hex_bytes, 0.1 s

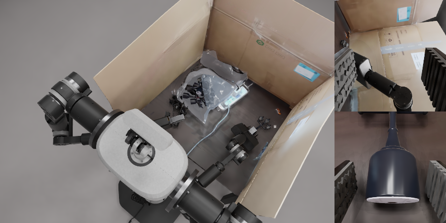R 465 1535 439, 58 69 42, 59 0 -81, 50. L 72 1377 467, 95 -16 28, -12 -98 -17, 46. Camera 1559, 0 94 34, 100 0 0

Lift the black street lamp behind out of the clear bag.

80080080080080080061C80080080080080080068A
